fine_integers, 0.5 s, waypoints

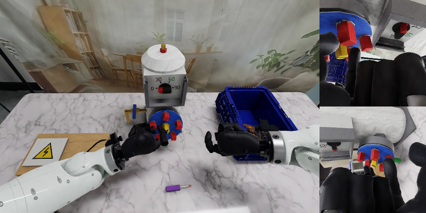R 455 -194 177, 68 14 -72, 0 -98 -19, 29, tips -17 -137 198, -6 -170 192, -30 -138 95, -13 -136 83, 2 -128 80. L 485 9 162, 83 -30 -47, 8 -76 64, 26, tips -32 150 185, -22 173 181, -29 139 86, -18 136 76, 1 130 70. Camera 166 -11 624, 68 0 -73, 0 -100 0
45509,-19429,17743,-27537,1046,-10902,2931,-1741,-13740,19758,-581,-16955,19161,-2972,-13761,9458,-1334,-13645,8251,191,-12836,8020,48520,899,16185,22298,5282,11539,2558,-3238,15028,18510,-2180,17327,18094,-2902,13910,8566,-1794,13608,7579,106,13041,6973

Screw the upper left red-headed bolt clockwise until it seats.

45485,-19416,17718,-27542,1039,-10897,3332,-1721,-13748,19751,-566,-16927,19144,-2976,-13765,9456,-1335,-13645,8250,181,-12845,8009,50183,1157,15538,22603,4923,11636,1877,-3193,15072,18486,-2147,17272,18065,-2904,13912,8565,-1796,13609,7577,100,13048,6964
